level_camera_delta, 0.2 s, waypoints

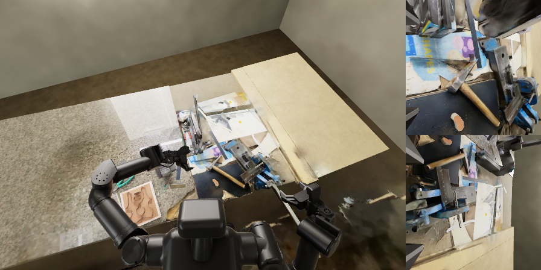R 418 918 204, -31 57 76, 92 0 38, 107. L -78 1086 408, 73 67 14, 19 1 -98, 107. Camera 1181, -1 88 48, 100 1 0

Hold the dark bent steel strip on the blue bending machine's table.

L507504499499500500500
